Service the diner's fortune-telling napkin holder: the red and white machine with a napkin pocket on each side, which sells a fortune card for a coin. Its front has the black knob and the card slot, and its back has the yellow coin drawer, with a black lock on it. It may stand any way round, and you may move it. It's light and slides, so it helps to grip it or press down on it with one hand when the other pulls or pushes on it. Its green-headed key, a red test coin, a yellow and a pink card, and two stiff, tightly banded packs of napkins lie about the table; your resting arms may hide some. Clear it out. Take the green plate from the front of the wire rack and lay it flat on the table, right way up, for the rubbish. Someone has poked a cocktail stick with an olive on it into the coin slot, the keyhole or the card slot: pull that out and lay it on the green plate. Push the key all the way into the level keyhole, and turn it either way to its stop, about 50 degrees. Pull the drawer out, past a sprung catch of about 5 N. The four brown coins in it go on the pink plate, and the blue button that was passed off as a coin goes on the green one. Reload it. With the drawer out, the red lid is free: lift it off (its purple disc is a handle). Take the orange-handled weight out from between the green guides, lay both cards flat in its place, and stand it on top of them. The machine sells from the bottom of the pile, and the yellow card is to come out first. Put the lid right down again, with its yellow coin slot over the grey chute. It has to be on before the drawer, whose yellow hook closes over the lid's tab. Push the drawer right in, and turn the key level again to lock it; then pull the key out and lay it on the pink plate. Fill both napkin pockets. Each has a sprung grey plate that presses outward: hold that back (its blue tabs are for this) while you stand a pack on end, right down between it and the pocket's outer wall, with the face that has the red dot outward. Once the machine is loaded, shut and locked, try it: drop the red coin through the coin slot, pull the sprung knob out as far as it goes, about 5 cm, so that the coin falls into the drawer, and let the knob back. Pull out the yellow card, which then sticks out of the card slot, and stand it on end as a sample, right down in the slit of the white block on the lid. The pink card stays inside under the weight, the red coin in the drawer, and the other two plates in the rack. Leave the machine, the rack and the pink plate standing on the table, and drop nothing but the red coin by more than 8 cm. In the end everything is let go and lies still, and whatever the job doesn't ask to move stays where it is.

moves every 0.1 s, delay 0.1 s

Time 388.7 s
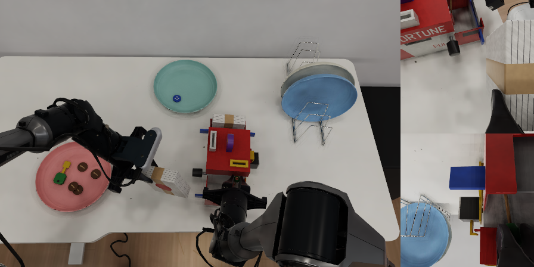C564 R529691313517560578402504518014 L479671309551585486471501404028

R501500500
R501500499
R502500499
R503500499
R503500498
R503500498
R503500497
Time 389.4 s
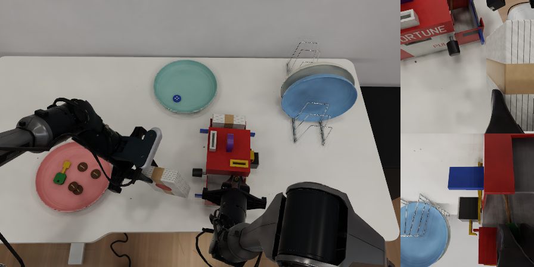C564 R529691313516560578402504517014 L479671309551585486471501404028

R503500497
R504500497
R504500497
R503500498
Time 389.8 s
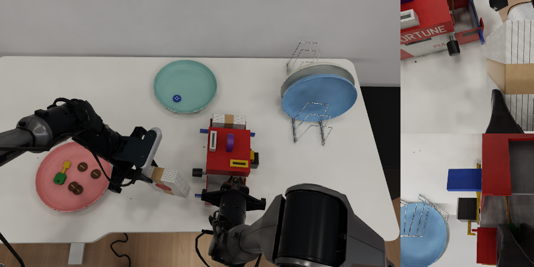C564 R528691312516560578401504517014 L479671309551585486471501404028

R503499499
R502499499
R501499500
hold
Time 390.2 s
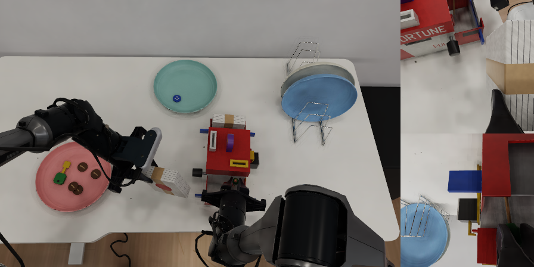C564 R528691312516560578402504517014 L479671309551585486471501404028

R499499501
R500499502
R501499503
R502499503
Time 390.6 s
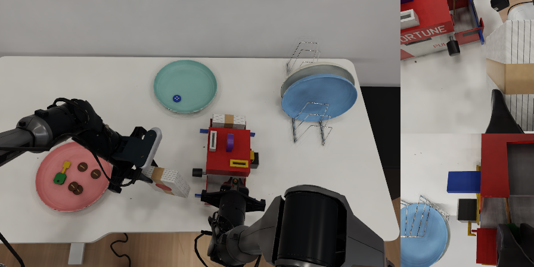C564 R528691312516560578402504518014 L479671309551585486471501404028

R502499504
R502499503
R501499503
R501499503
R501499503
R501499503
R500499502
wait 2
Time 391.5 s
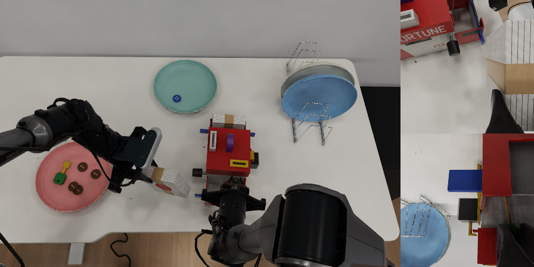C564 R528691312517560578402504518014 L479671309551585486471501404028

hold
R500499499
R499499498
R498500498
R498500499
R498500499
R498500499
R499500500
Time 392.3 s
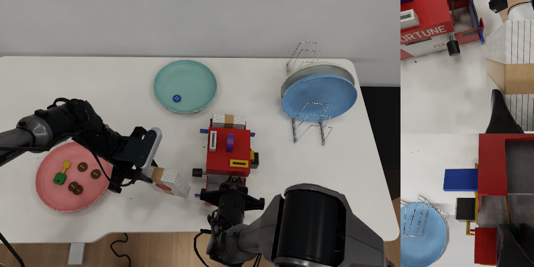C564 R527691313516560578402504517014 L479671309551585486471501404028

R501500500
R502500501
R502500501
hold
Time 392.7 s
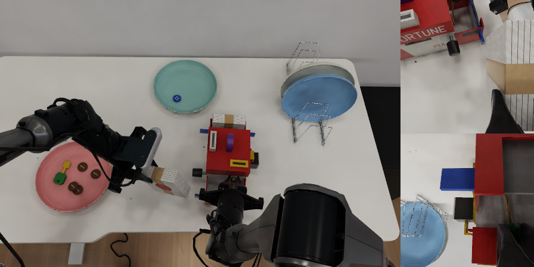C564 R527691313516560578402504517014 L479671309551585486471501404028

hold
hold
hold
hold
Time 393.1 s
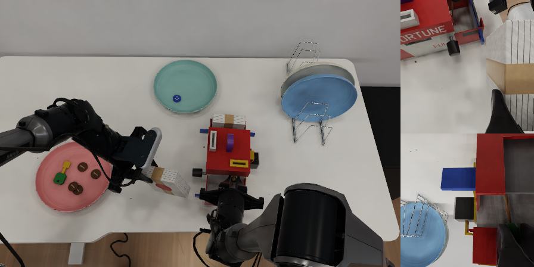C564 R528691313516560578402504517014 L479671309551585486471501404028

R500500499
R500500498
R500500498
R500500497
R502500498
R503500499
R504500499
R505500498
R505500498
R506500498
R505500498
R505499498
R504499499
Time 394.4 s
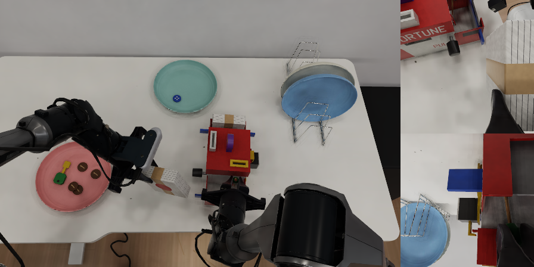C564 R529691313517560578402505517014 L479671309551585486471501404028

R503499500
R502499501
R502499501
R502499502
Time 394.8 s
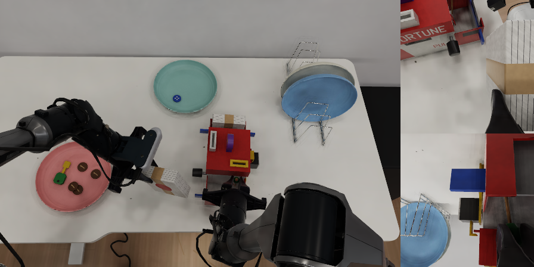C564 R529691313517560578402505517014 L479671309551585486471501404028

R502499502
R502499501
hold
hold
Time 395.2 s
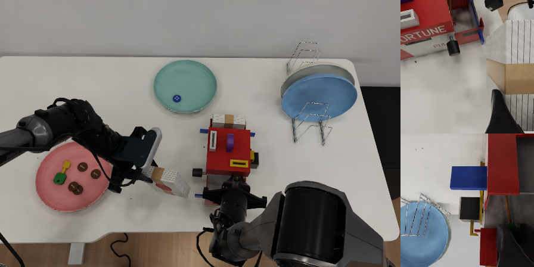C564 R529691314517560578402505517014 L479671309551585486471501404028

hold
hold
R499499499
R497499499
R497499499
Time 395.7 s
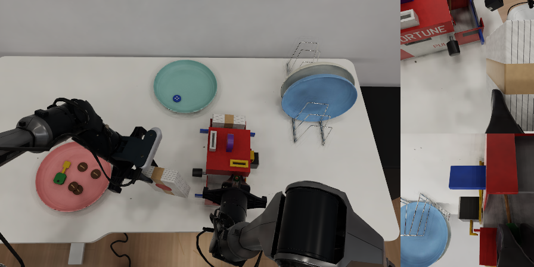C564 R529691314517560578402505517014 L479671309551585486471501404028

R497499498
R497499498
R496499499
R496499499
R495499499
R494499499
R493499499
R493499499
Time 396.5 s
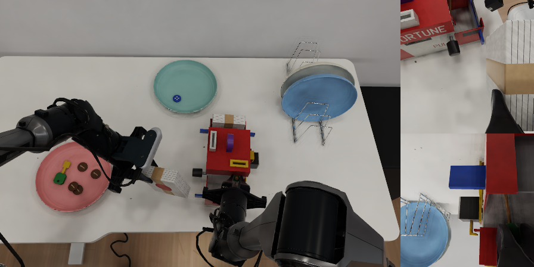C564 R529691314517560578402505518014 L479671309551585486471501404028

R493499499
R494499499
R495500499
R496500499
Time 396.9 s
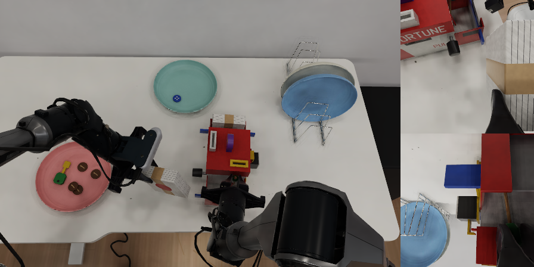C564 R528691314517560578402504518014 L479671309551585486471501404028

R496500499
R496500498
R497500499
R498500499
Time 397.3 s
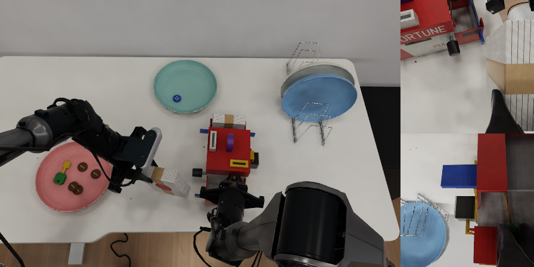C564 R527691314517560578402504518014 L479671309551585486471501404028

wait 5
R501500500
R502500499
R502500499
R502500499
R502500498
R502500497
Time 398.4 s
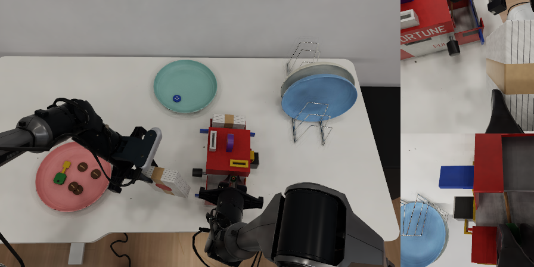C564 R527691313516560578402504518014 L479671309551585486471501404028

R502500497
R503500497
R503500497
R503500497
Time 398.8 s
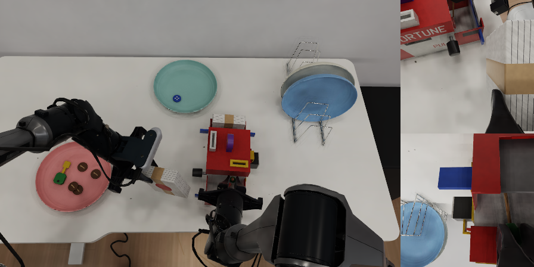C564 R527691313516560578402504517014 L479671309551585486471501404028

R501500498
R501500499
R500500500
R498500500
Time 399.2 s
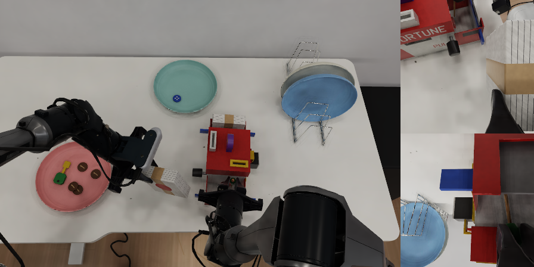C564 R527691312517560578402504518014 L479671309551585486471501404028

R497500501
R498500502
R500500503
R501501503
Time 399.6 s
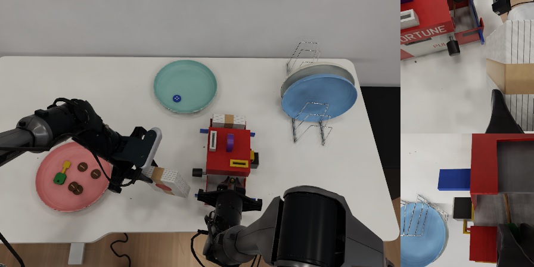C564 R526691312517560578402504518014 L479671309551585486471501404028

R500501503
R500501503
R500501503
R500501503
R500501503
R499500502
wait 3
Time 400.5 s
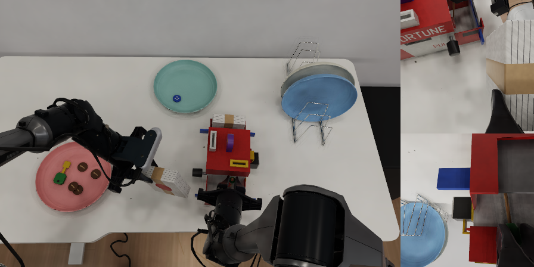C564 R526691313517560578402504518014 L479671309551585486471501404028

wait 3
R500500499
R499500497
R499500497
R498500498
R498500498
R498500498
R500500499
R501501500
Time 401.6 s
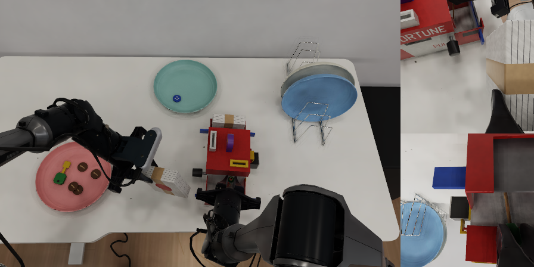C564 R525691313516560578402504517014 L479671309551585486471501404028

R501501501
R501500501
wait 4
R500500499
R500500498
R502500498
R503500499
R504500499
R505500498
R506500498
R506500498
R505500499
R504500501
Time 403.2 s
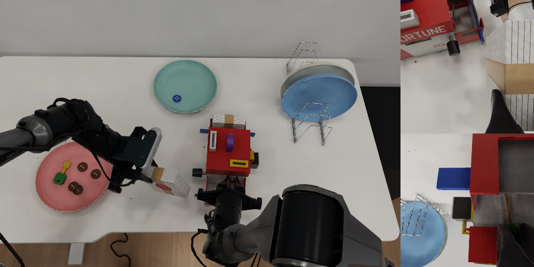C564 R526691313517560578402505517014 L479671309551585486471501404028

R503500502
R503499502
R501499500
R499500499
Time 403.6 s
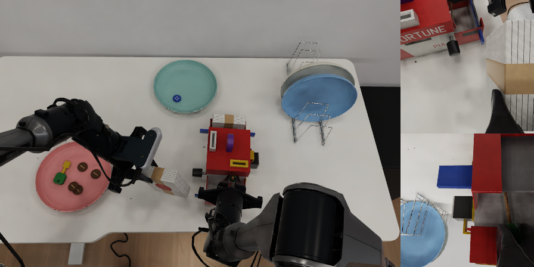C564 R527691314517560578402505518014 L479671309551585486471501404028

R498500498
R497499499
R497499499
R497500499
R497500498
R497500498
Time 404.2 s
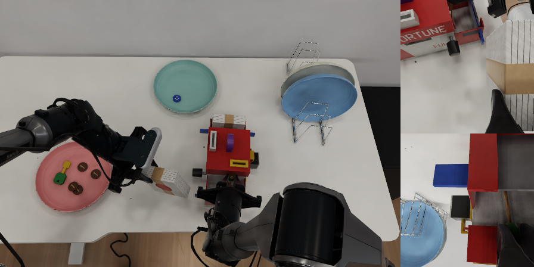C564 R526691314516560578402504517014 L479671309551585486471501404028

R498500498
hold
R500501498
R500501498
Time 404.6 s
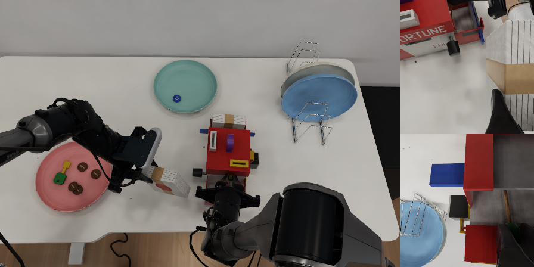C564 R525691314517560578402504518014 L479671309551585486471501404028

R500501498
hold
hold
hold
hold
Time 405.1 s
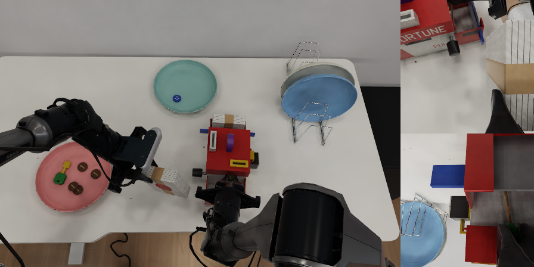C564 R525691314517560578402504518014 L479671309551585486471501404028

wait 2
R501500500
R502500500
R503500499
R504500499
R504498497
R505496495
R504494494
R504492494
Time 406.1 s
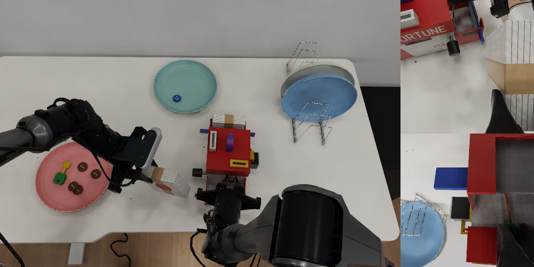C564 R526691312517560578402505517014 L479671309551585486471501404028

R504484494
R504476493
R504470493
R505467493
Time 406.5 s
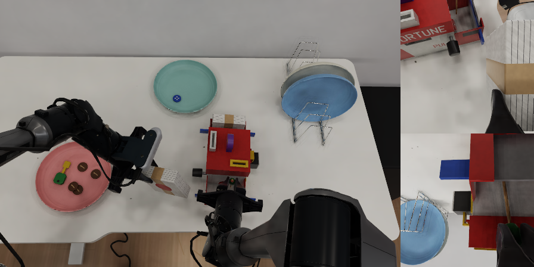C564 R526686310516560578402503518014 L479671309551585486471501404028

R505467493
R505466493
R505477495
R504487498
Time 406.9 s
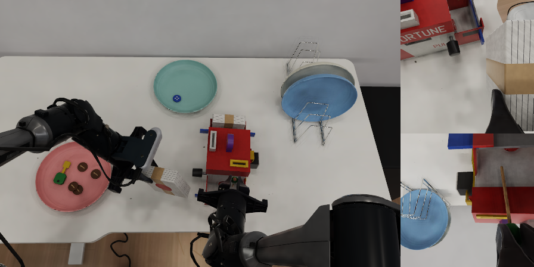C564 R526676308516560578402504518014 L479671309551585486471501404028

R503494500
R502496501
R501496501
R501496501
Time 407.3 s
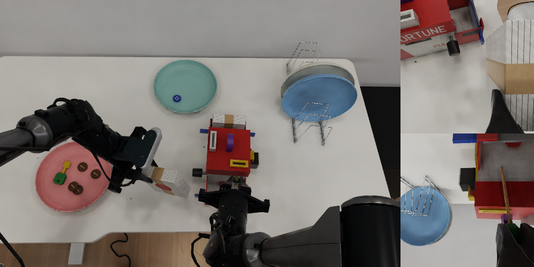C564 R527675308517560578402504518014 L479671309551585486471501404028

R502497500
R502498500
hold
hold
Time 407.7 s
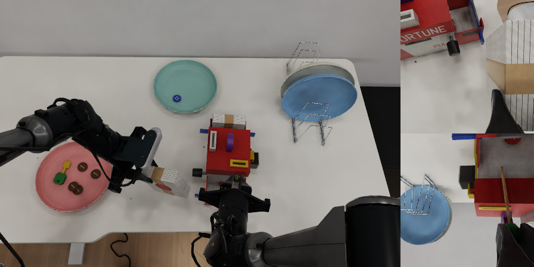C564 R527674308517560578402504518014 L479671309551585486471501404028

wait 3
R514496502500502503490
R528492504499505507490
R538490505499507510490
R527494505499505508490
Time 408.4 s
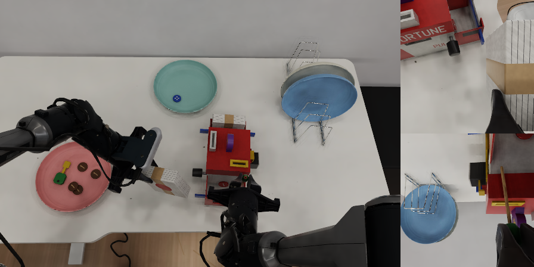C564 R535671308518561577402500522014 L479671309551585486471501404028

R526494505499505509490
R529492506499506511490
R534491506499507512490
R534490510499509514490
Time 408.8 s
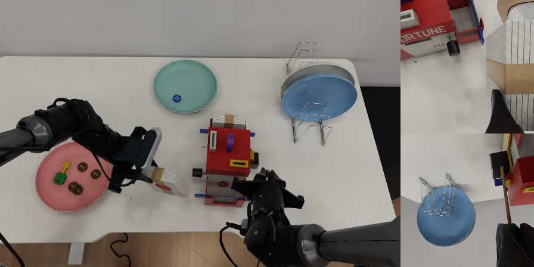C564 R546668310517563576405491530014 L479671309551585486471501404028

R532489513499510516490
R521489519499511518490
R511490522499512518490
R496492526500512519490
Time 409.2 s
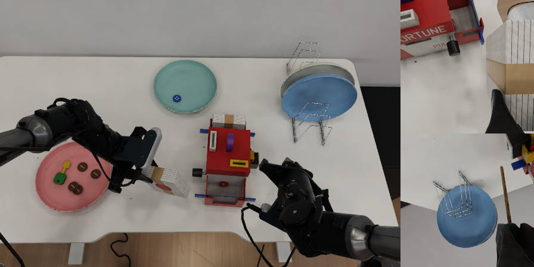C564 R556665315517567572414475544014 L479671309551585486471501404028

R485492531501513520490
R479493533501514521490
R478496533500515521490
R478497533499516522490
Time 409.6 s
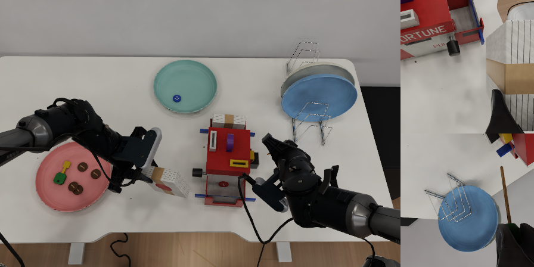C564 R553662323515569571426460554014 L479671309551585486471501404028

R479497533499516522490
R479497533499516522490
R478497533499516521490
R478497534499516521490
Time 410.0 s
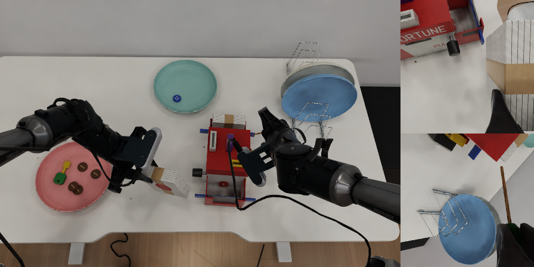C564 R547661333512572568448446566014 L479671309551585486471501404028

R478496534500516522490
R479496534500517522490
R479496534500517522490
R478495535500516522490
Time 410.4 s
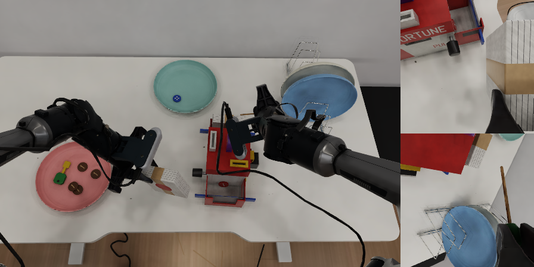C564 R541660343511575566473439574014 L479671309551585486471501404028

R478495535500516522490
R478495536501516522490
R479495536501516522490
R479494536501516523490
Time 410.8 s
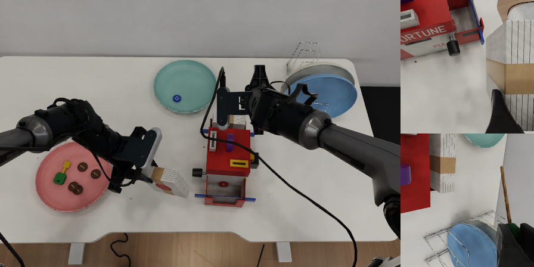C564 R534658354506577563504436577014 L479671309551585486471501404028

R479494536501517523490
R479494537501517522490
R479494537501517522490
R480498535501517522490
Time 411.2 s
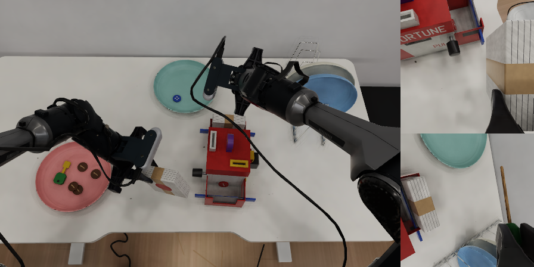C564 R528657363501578563529440574014 L479671309551585486471501404028

R481502533501517522490
R479509530501517522490
R477514528501516522490
R474522526501516522490
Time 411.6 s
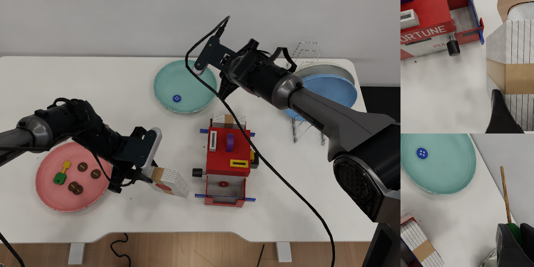C564 R520660373497578562557450566014 L479671309551585486471501404028

R473527525502516522490
R479519519502511517490
R480520516503509515490
R476523515503509515490
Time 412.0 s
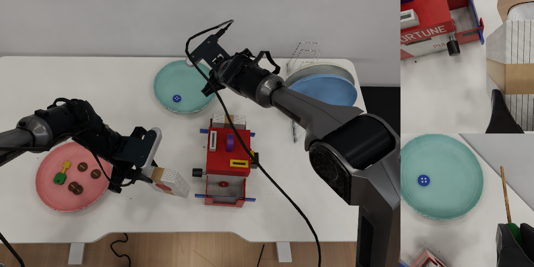C564 R516669377494579562574462556014 L479671309551585486471501404028

R475523515503509515490
R474527513503509515490
R474530513503509516490
R474528513503508516490
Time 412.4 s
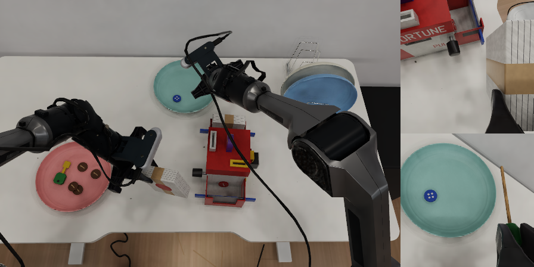C564 R510680380492577564586473544014 L479671309551585486471501404028

R474530512503508516490
R473531512502509517490
R474528511502508516490
R473530512502508515490
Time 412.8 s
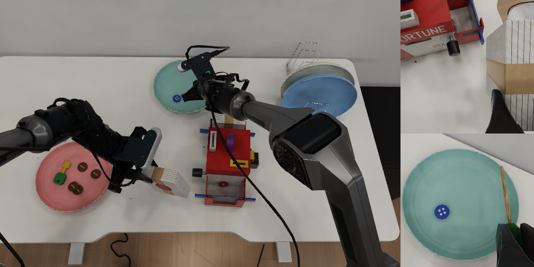C564 R504691383489574566594485532014 L479671309551585486471501404028

R473532513502508515490
R477526511501506513490
R483521515501503509490
R487517520501500506490
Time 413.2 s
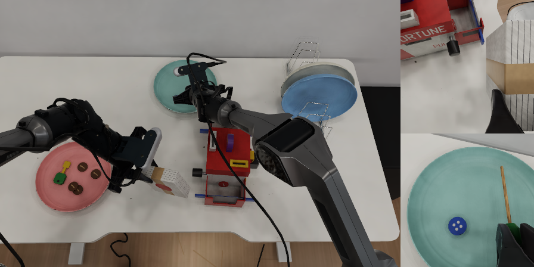C564 R499701386487572568597496523014 L479671309551585486471501404028

R489515523501499504490
R491514521501499503490
R495512518
R498510516
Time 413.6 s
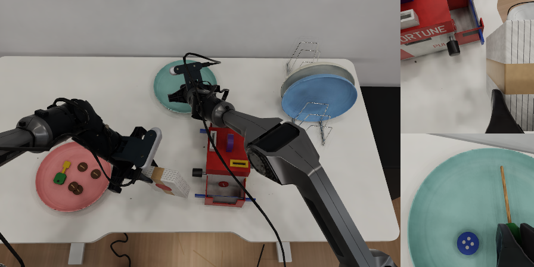C564 R495706391484572568597499524014 L479671309551585486471501404028

R498508514
R499507512
R500507511
R501505509
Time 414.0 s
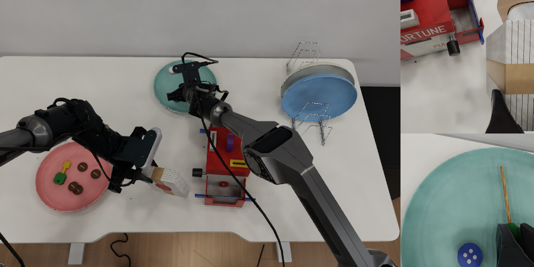C564 R494709394484572568597499524014 L479671309551585486471501404028

R501505507
R501506506
R501506505
R501504505
